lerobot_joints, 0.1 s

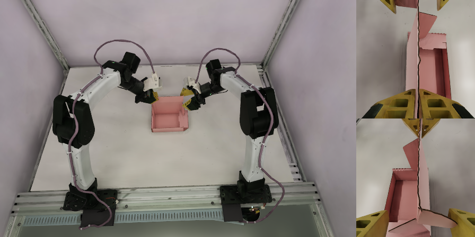R joints 13 115 89 -49 -58 -73, 381 -74 153, -6 86 -51, 100 6 -2, 55. L joints -21 114 100 -57 38 61, 379 46 169, 0 -66 -75, -100 -1 1, 1. Camera -179 -23 900, 53 -3 -85, -4 -100 1
{"right_j1.pos": 12.8, "right_j2.pos": 115.5, "right_j3.pos": 88.9, "right_j4.pos": -48.8, "right_j5.pos": -58.3, "right_j6.pos": -72.9, "right_grip.pos": 59, "left_j1.pos": -21.2, "left_j2.pos": 114.1, "left_j3.pos": 99.6, "left_j4.pos": -57.2, "left_j5.pos": 37.8, "left_j6.pos": 61.4, "left_grip.pos": 1}

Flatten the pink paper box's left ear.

{"right_j1.pos": 12.0, "right_j2.pos": 115.2, "right_j3.pos": 87.6, "right_j4.pos": -49.8, "right_j5.pos": -59.0, "right_j6.pos": -74.0, "right_grip.pos": 60, "left_j1.pos": -21.1, "left_j2.pos": 114.2, "left_j3.pos": 99.7, "left_j4.pos": -57.2, "left_j5.pos": 37.1, "left_j6.pos": 61.3, "left_grip.pos": 0}
